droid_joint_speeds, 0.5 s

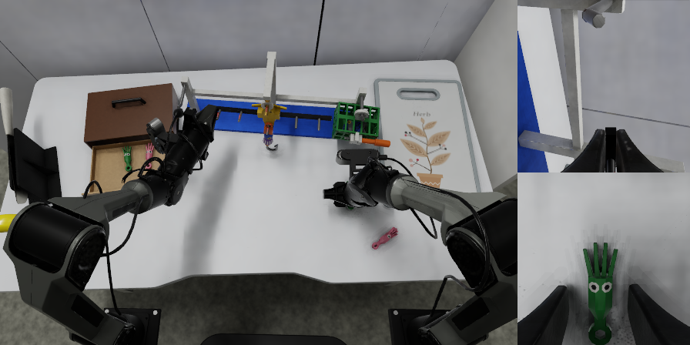R joints 25 103 -46 -21 26 43, 298 -184 17, 27 0 -96, 0 -100 0, 41. L joints -20 105 -43 -1 -44 -91, 444 133 162, 92 -33 -19, 20 2 98, 7. Camera 3 -5 844, 40 4 -92, 0 -100 -4

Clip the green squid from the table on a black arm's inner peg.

[0.01, 0.00, -0.01, -0.01, 0.01, 0.03, 1.00, 0.00, 0.00, 0.00, 0.00, 0.00, 0.00, 1.00]
